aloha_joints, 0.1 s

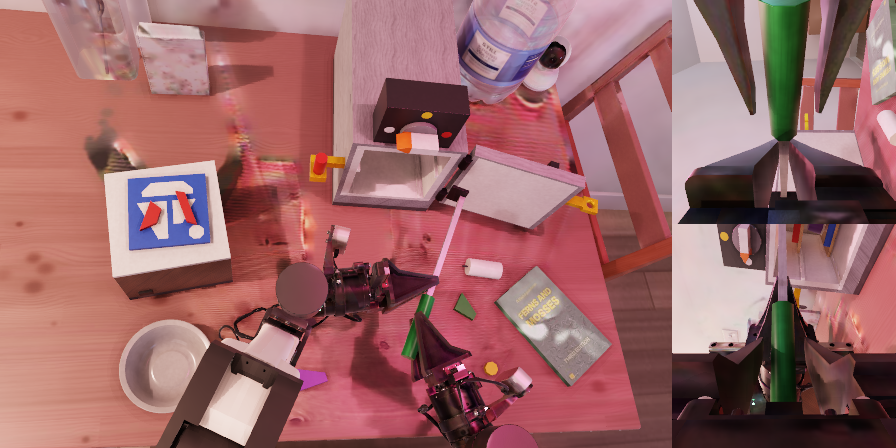R joints 60 99 27 73 41 83, 293 -18 167, 94 33 -1, 3 -10 -99, 34. L joints -27 121 54 77 58 -96, 346 -40 172, 7 -99 9, 5 -9 -100, 8. Camera 147 201 847, 38 -16 -91, -6 -99 15
[-0.471, 2.108, 0.949, 1.343, 1.020, -1.668, 0.09, 1.041, 1.724, 0.463, 1.274, 0.715, 1.448, 0.39]

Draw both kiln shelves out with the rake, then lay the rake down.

[-0.471, 2.108, 0.949, 1.343, 1.020, -1.667, 0.00, 1.036, 1.721, 0.465, 1.258, 0.702, 1.457, 0.00]
